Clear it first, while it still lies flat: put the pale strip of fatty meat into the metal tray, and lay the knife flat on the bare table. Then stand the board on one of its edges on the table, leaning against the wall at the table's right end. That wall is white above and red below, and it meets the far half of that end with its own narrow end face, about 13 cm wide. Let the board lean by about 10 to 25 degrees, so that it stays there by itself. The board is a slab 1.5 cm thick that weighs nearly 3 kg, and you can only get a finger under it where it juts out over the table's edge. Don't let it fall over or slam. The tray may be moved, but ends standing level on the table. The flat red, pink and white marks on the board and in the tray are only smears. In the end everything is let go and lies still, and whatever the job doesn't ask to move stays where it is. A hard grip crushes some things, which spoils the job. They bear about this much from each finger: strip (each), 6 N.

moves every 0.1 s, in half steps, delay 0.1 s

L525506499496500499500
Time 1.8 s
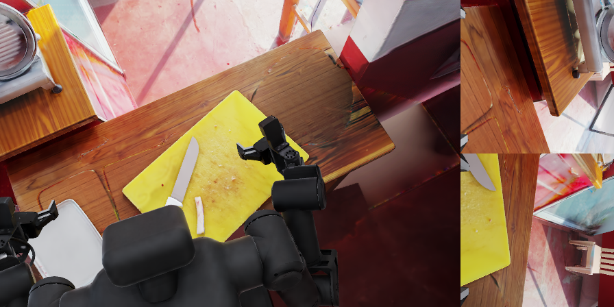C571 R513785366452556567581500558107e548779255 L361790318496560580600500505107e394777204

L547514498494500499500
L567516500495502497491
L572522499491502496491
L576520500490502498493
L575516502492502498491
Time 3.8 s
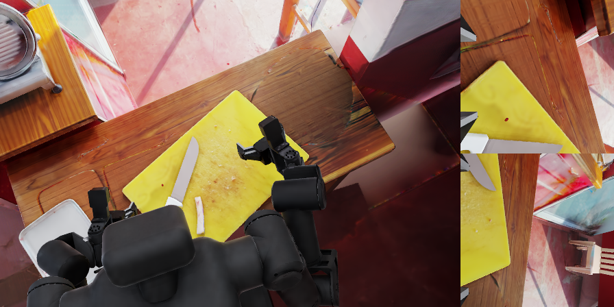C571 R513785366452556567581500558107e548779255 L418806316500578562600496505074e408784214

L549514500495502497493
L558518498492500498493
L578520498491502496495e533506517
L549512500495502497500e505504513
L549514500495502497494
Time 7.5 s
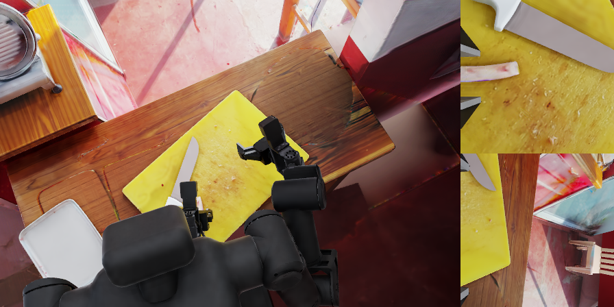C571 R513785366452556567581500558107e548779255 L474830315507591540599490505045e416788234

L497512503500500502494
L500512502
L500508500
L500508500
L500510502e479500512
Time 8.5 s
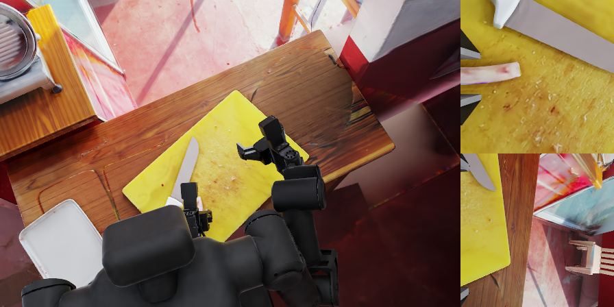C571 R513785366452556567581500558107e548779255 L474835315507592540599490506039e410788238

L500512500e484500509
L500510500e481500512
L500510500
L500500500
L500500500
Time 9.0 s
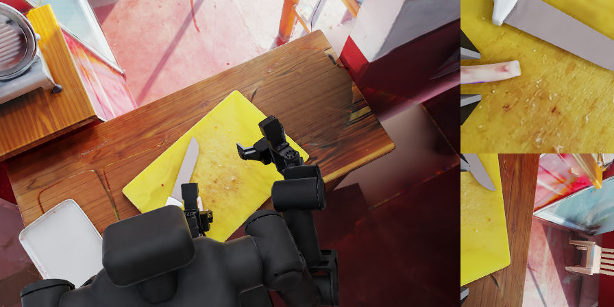C571 R513785366452556567581500558107e548779255 L474837316507591540599490506039e408788240

hold
hold
hold
L500498500500500500495
L500498500500498498495
L500498500500498498495
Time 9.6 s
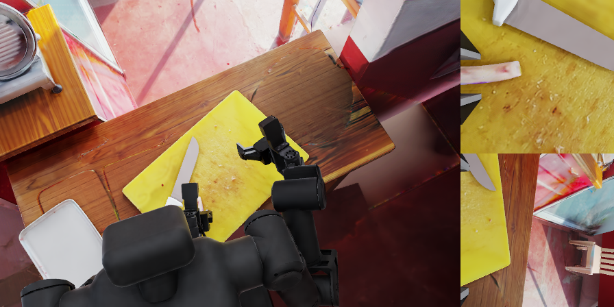C571 R513785366452556567581500558107e548779255 L474837316507592540599490506037e408788240

L502498500500500500495
L500498500500500500495
L502498500500500500495
L500498500500500500495
L500498500500500500495
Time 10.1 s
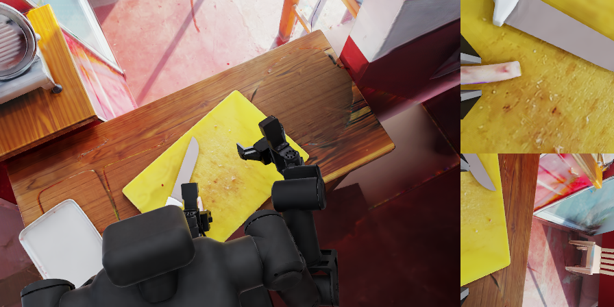C571 R513785366452556567581500558107e548779255 L474837315507592540599490506028e409788240

L500500500500500500495
L500500502500500500495
L500500500500500500495
L500500500500500500495
L500500500500500500495
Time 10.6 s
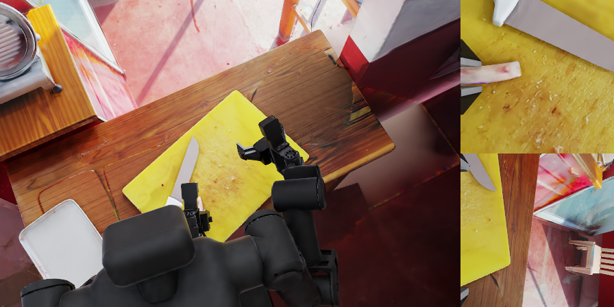C571 R513785366452556567581500558107e548779255 L474837316507592540599490506021e409788240

L500500500500500500495
L500500500500500500495
hold
hold
hold
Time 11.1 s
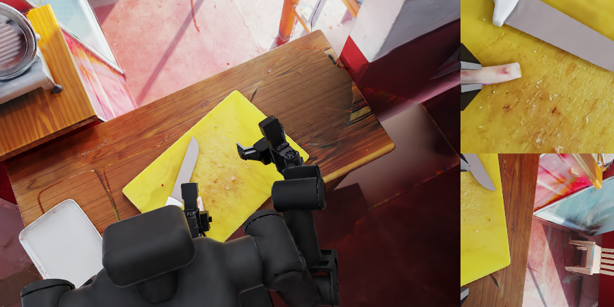C571 R513785366452556567581500558107e548779255 L474837316507592540599490506015e409788240

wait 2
L500478500
L500458500
L503434503
L502422502e505500515
L503448503e499500512
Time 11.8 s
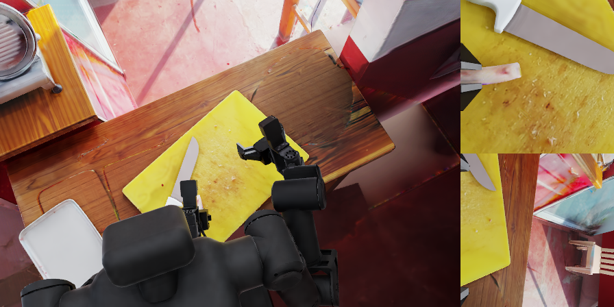C571 R513785366452556567581500558107e548779255 L474827315506592539599491506015e410788240

L501482506
hold
hold
L479496493
L455494488500504500500
L433494486
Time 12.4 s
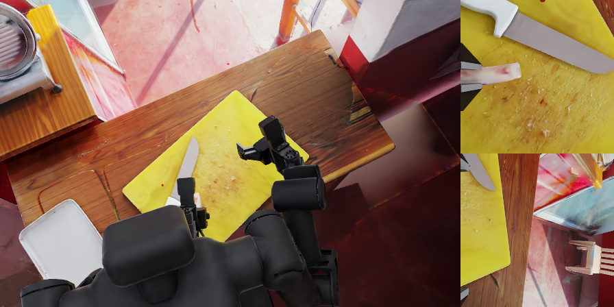C571 R513785366452556567581500558107e548779255 L472822315508592539599490505015e407787241

L428494485502504500500
L428494483e427486480
L426496484500504500500
L427496487
L423496488502504502500
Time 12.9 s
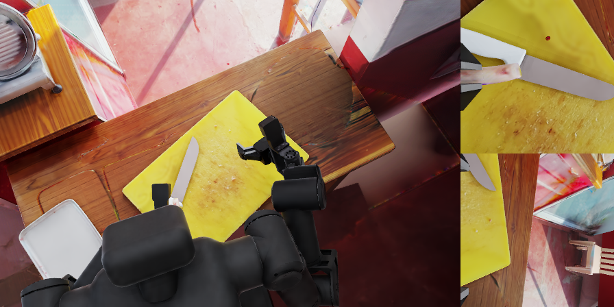C571 R513785366452556567581500558107e548779255 L454821310510591539599489501015e391784236

L455498488
L453500490
L442500484500504500500
L422502483
L453500490
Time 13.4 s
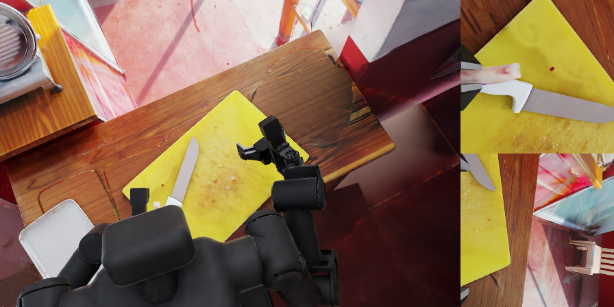C571 R513785366452556567581500558107e548779255 L440820307511591539599489498015e377778231

L453502488500504500500
L442502484500506498500
L420504483499504504500
L453502488
L453502490
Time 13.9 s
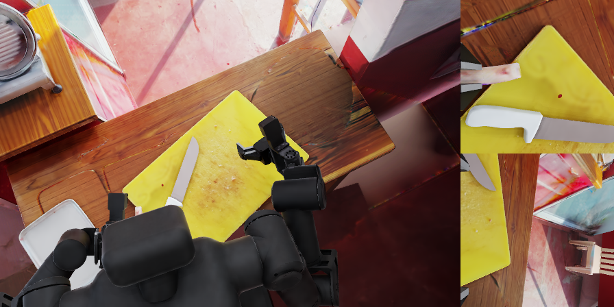C571 R513785366452556567581500558107e548779255 L426821304512591539599490494015e364768225

L442502484500504500500
L422502483
L453500490
L453502488500502502500
L442502484500506498500
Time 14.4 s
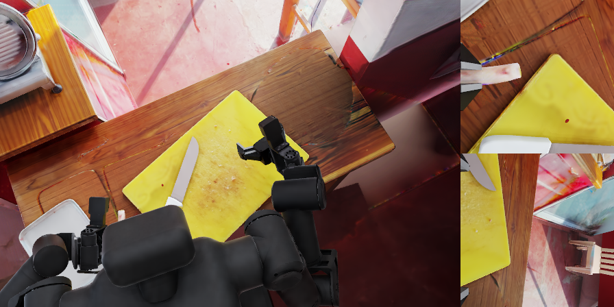C571 R513785366452556567581500558107e548779255 L413821301513591539599490492015e354756220

L422502481
L452502486e479452483
L454504484499504504500e482450488
L442504484500506500500
L424504482
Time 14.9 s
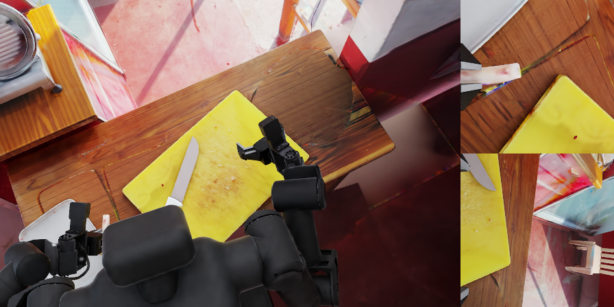C571 R513785366452556567581500558107e548779255 L399822298515591539599489488015e347740215

L452506484
L458512477495506503500
L443514478498506500500e541554404
L417510484500500500500
L449506489
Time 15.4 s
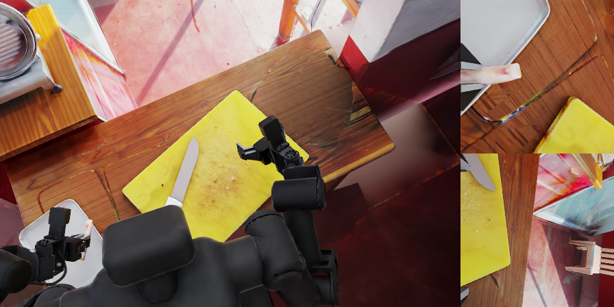C571 R513785366452556567581500558107e548779255 L383823293517591537598489483015e345729210

L457520491
L453536488
L448542485500500502500
L466530489
L480530490
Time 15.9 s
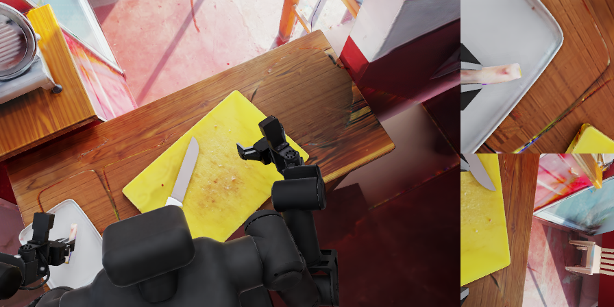C571 R513785366452556567581500558107e548779255 L373829291516591538598490483015e347730206

L487530493
L489530494
L491524496
L492518498
L494514499
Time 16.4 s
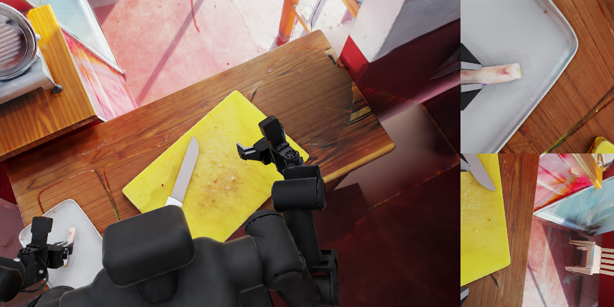C571 R513785366452556567581500558107e548779255 L370836290516591538598490483015e346730208

L494512499
L494512499
L494512499e502508500
L494510499e502510498
L496508499
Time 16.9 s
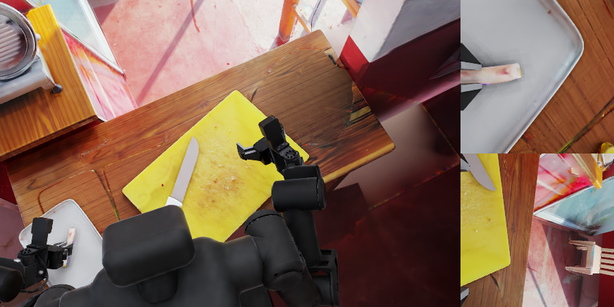C571 R513785366452556567581500558107e548779255 L369839290516591538598490483015e345731210

L498504500500500500522
L500502500500500500522
L500502500500500500515
hold
hold
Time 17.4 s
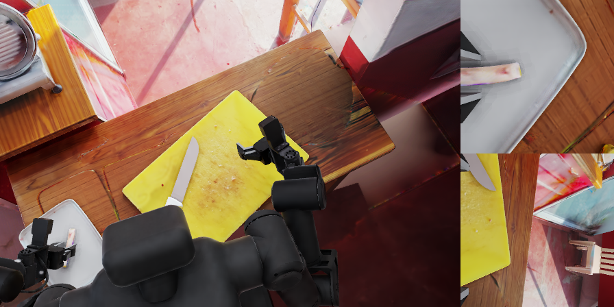C571 R513785366452556567581500558107e548779255 L369840290516591538598490483036e346731209

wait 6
L500476500
L500452500
L529432510498502502500
L554426516495502503500
L568446527498504502500
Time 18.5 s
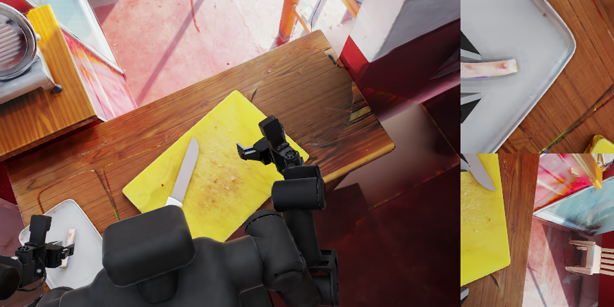C571 R513785366452556567581500558107e548779255 L372830290514592535598491483036e346728209

L569474531498504502500
L569490523495504503500
L568496517495506505506e459394683
L568502508491506504506e486430669
L574506506489506502500
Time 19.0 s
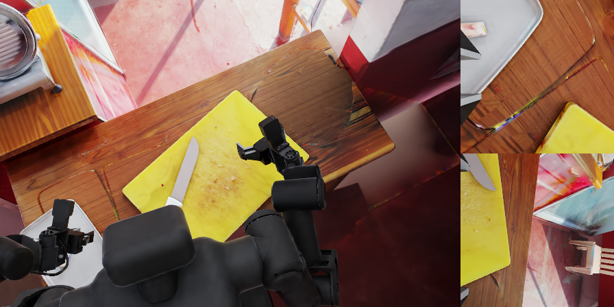C571 R513785366452556567581500558107e548779255 L388824298512594533598494483039e338715236

L577504514493506503505
L578502517495504503500
L578502517494504501500
L576500516494504501500
L573500522495504503500
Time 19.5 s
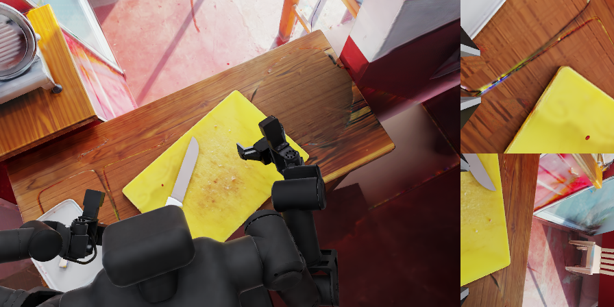C571 R513785366452556567581500558107e548779255 L406825302510596527598495481045e343713265

L573500522496504501500
L575500522496504501507
L573500522495504503507
L575500522495504503505
L573500524496502501505e548528553
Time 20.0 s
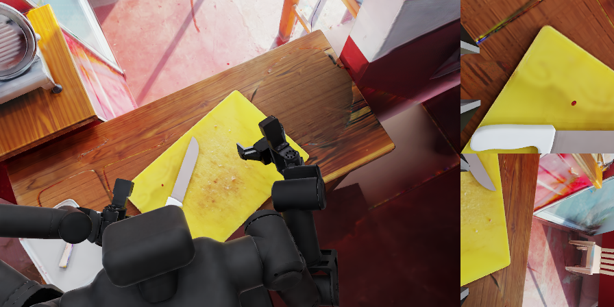C571 R513785366452556567581500558107e548779255 L425825309507597522598498479052e355717286

L571498523498502502500e547526547
L565498520496502501500
L548498512
L536500512
L533502509498502502500
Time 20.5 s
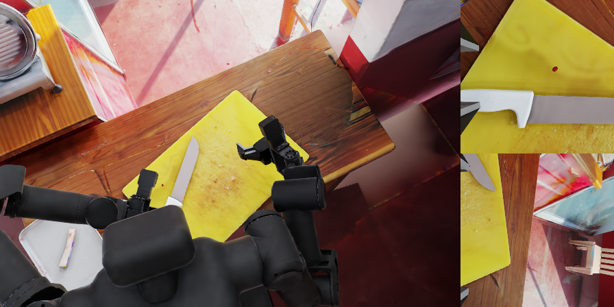C571 R513785366452556567581500558107e548779255 L438825313506598520598499478055e365721296

L531500509
L525498507
L520500504
L518500504498500502500
L514500503
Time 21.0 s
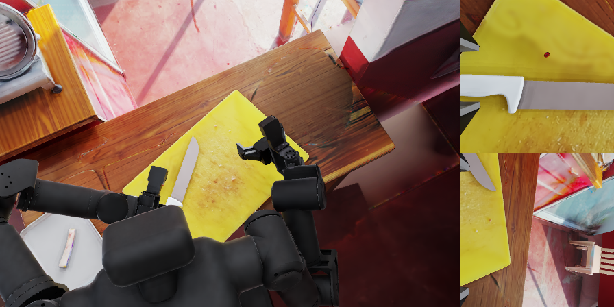C571 R513785366452556567581500558107e548779255 L444825315505598518597500477055e370723299

L514498503
L512500501
L514500501
L512500501
L508500500
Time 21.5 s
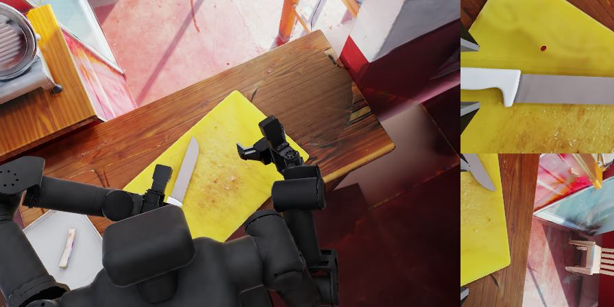C571 R513785366452556567581500558107e548779255 L447825316504598518597500477055e373723301

hold
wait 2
L500520500
L498536502
L496530499
L498526498
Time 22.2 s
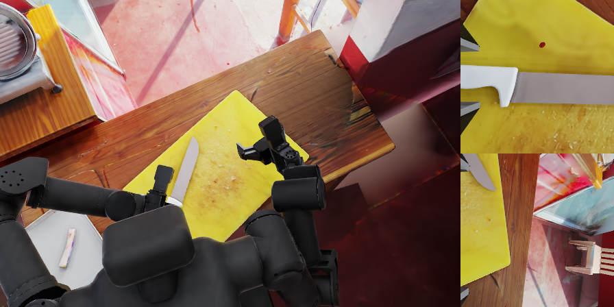C571 R513785366452556567581500558107e548779255 L447828316504598518597500477055e374726301

L500526498
L499526496
L498520498e498524491
L500518498e496524491
L500514498
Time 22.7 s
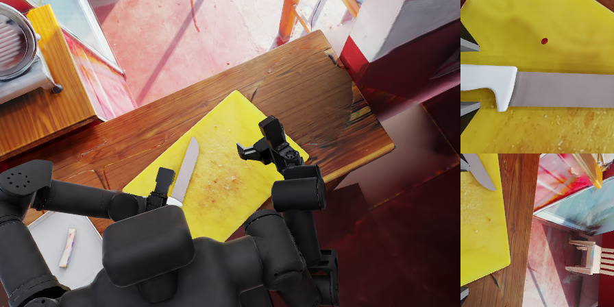C571 R513785366452556567581500558107e548779255 L447834316504598518597500477055e375730301

L498512500
L500512500
L500514498
L501510496
L498506498498500500460
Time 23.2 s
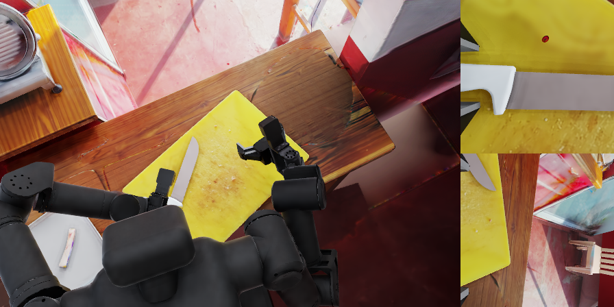C571 R513785366452556567581500558107e548779255 L447837316504598518597500477055e375732300

L498502498498500500460e495510493
L498502498500502500460e495510493
L500502500500500500471
L500500500500500500471
L498500500500500500471
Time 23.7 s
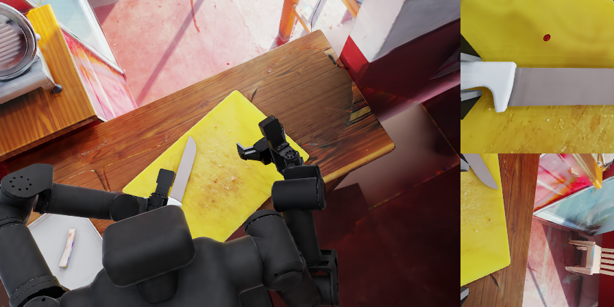C571 R513785366452556567581500558107e548779255 L447837316505598517597500477030e374732299

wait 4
L500478500
L500456500
L474442515
L446442525
L430466532
L432486531
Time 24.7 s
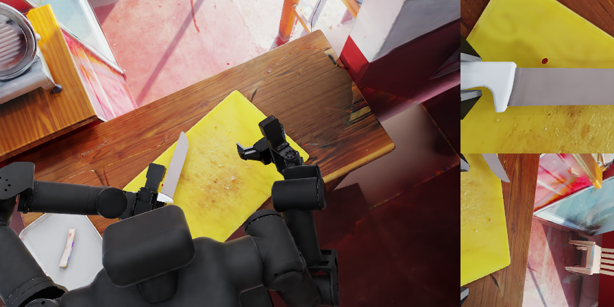C571 R513785366452556567581500558107e548779255 L440828318505598517597499477030e368725297

L431498526502502502490
L431498528
L431498528
L431498528
L431498528
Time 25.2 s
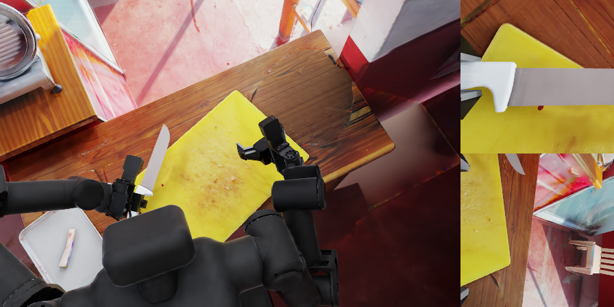C571 R513785366452556567581500558107e548779255 L423827324505598517597499475030e359719291

L428498530500500500490
L431498528
L428498530
L429498528502500500490
L431498528
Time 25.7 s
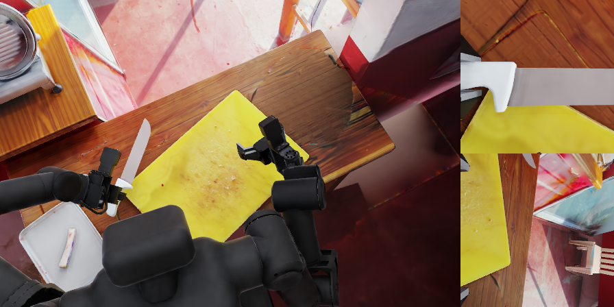C571 R513785366452556567581500558107e548779255 L404827330506598516597499474030e354714285

L435510527502500502490
L440522524
L447526519
L467518511
L487522505
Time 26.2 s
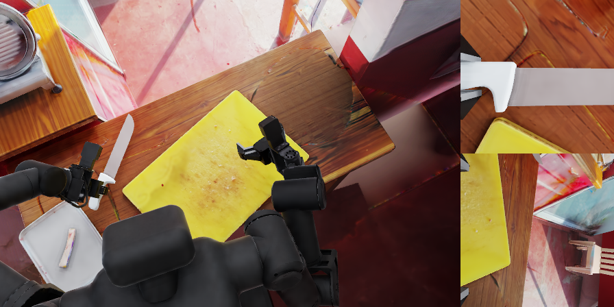C571 R513785366452556567581500558107e548779255 L391831335505598517597500474030e353714284

L498528502
L500528500
L500522502
L501518504
L502514502
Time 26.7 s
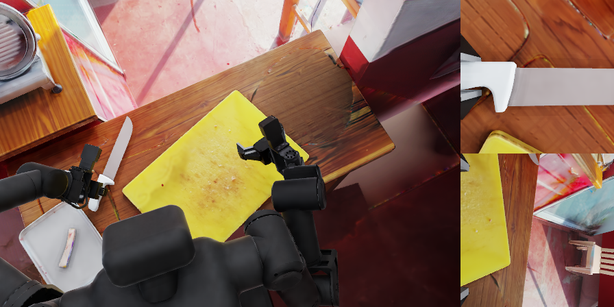C571 R513785366452556567581500558107e548779255 L389837335505598517597500474030e354718285

L502512502e500514498
L501510504
L501510504
L501510504
L503506505
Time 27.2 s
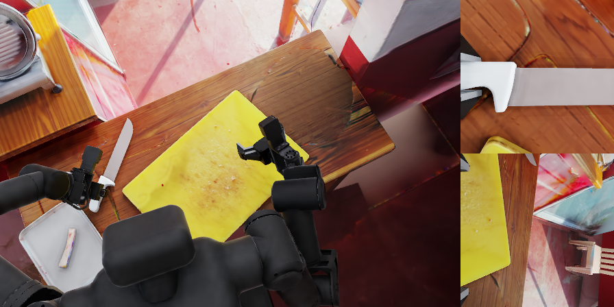C571 R513785366452556567581500558107e548779255 L389841335504598517597500474030e354720285

L503500505500502498518
L503500503500502500518
L502500502500500500516
L502500502500500500505
hold
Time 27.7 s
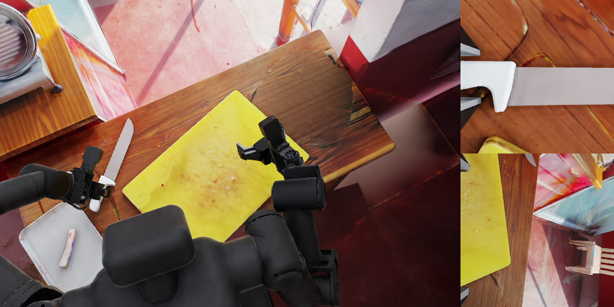C571 R513785366452556567581500558107e548779255 L389841336505598517596500474046e354720285

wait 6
L500476500
L500452500
L514450501501488496500
L531460500500476492500
L542472495498470489500
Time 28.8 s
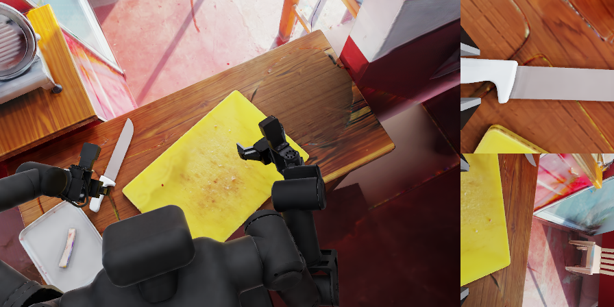C571 R513785366452556567581500558107e548779255 L392834335506599516598497480047e353717283

L546476497498468489500
L549486492499466487505
L549492490499466487505
L548502486497466487514
L550506488497466487512
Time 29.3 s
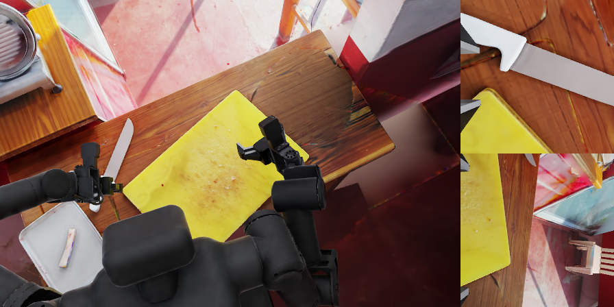C571 R513785366452556567581500558107e548779255 L405830333511598517598486514055e351721280

L550512488495466487519
L552514488495466487513
L552514488497466487519
L554514487497468487513
L550514486496470489519
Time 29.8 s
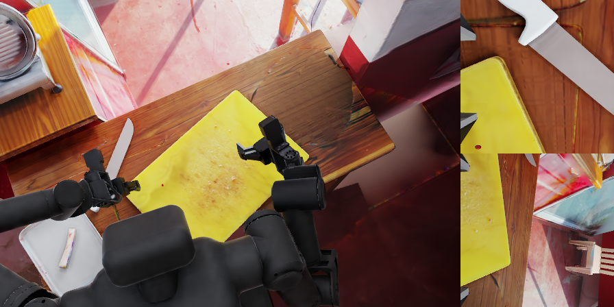C571 R513785366452556567581500558107e548779255 L415833332517597518588477542079e352728279

L543512489496474491513
L535508489498480491508
L520504494499490496500
L517504496499492496512
L516502499499488496511
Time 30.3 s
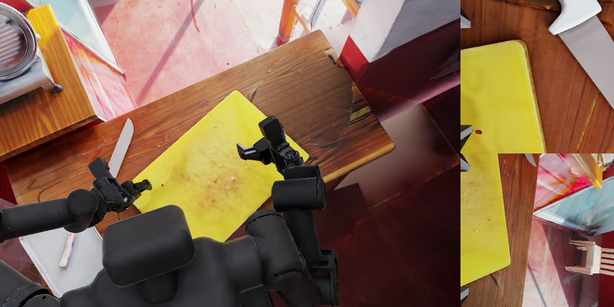C571 R513785366452556567581500558107e548779255 L423835330519596520577473558097e354735279

L517502496499490496509
L515502495498492498500
L515502497498492498500
L515502497499494496500
L513502497499494496500
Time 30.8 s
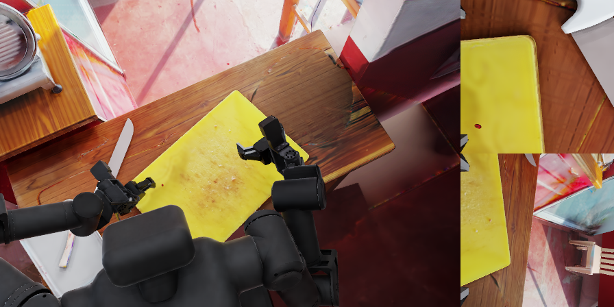C571 R513785366452556567581500558107e548779255 L427836329520596520571471565107e355738279

L511502496500494498500
L509500498
L504498499
hold
hold
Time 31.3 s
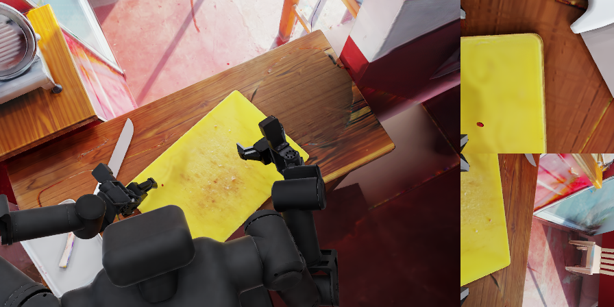C571 R513785366452556567581500558107e549778252 L428837329521596521568470567107e356739280

R504508480511494494500 L504512501
R510518461521490488500 L506526501
R519538441522488484493 L506532501
R520538437524486483493e536416381 L504534501
R522542433524488483491e546406399 L505526503
R522544433524486483495 L509520506
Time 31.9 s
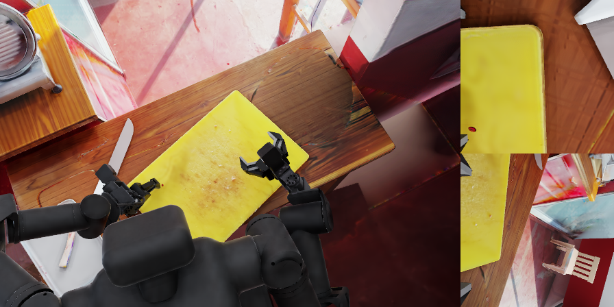C571 R515788357450544574573477564100e552767231 L430842330521595521568470567107e358742281

R520546433522486482493 L512510509
R520542437524486483495e537430463 L514502509
R518538436526486485493e549434480 L516498510
R516540434524484483500 L524496511
R516538436524486483494 L535492518
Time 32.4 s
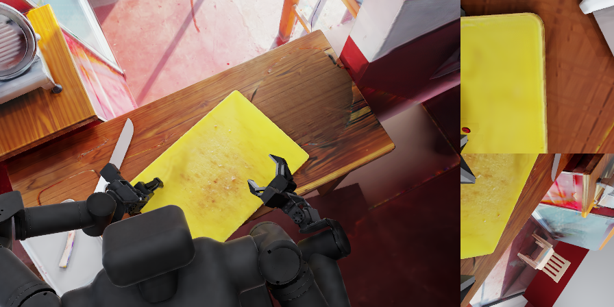C571 R520796340445530578557446562089e560750220 L432845331519596520568472568107e362744284

R517534440526486483500e530472504 L544488522503500495500
R519534441526486483493e534474511 L554488524506500493500
R515536438524484483495 L560488525506502493500
R517534440526486485493 L574488526508502493500
R520530445528488485500 L580486529508500491500
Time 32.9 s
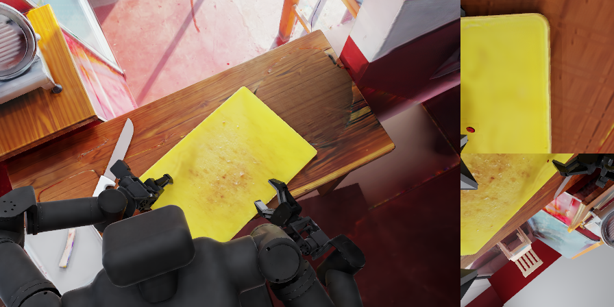C571 R522802326438520576541425553081e564745220 L441844335521595521567470568107e367747287

R521528449528488483494e508504510 L584486526508502490500
R521526449528486483500e512500511 L582486528508502490500
R518526445528484483493 L582486528510502490500
R520528447528486483495 L582484528510502490500
R519526451530488484493 L584482526510502490500
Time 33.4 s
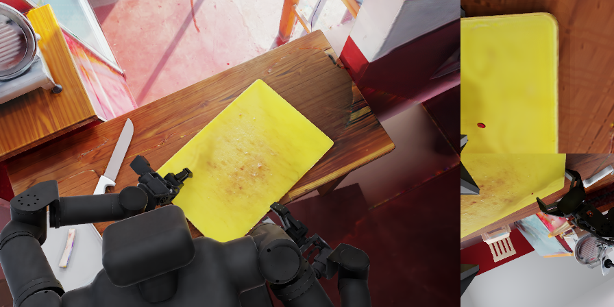C571 R526809310430510571522409534072e564747221 L458843340526593526566463566107e377751292

R516524452530488484500e515490507 L582482526511500488500
R500500500500500500500 L500500500500500500500
R500500500500500500500 L500500500500500500500
R504500493511498496500 L477504501
R504504499 L497502497
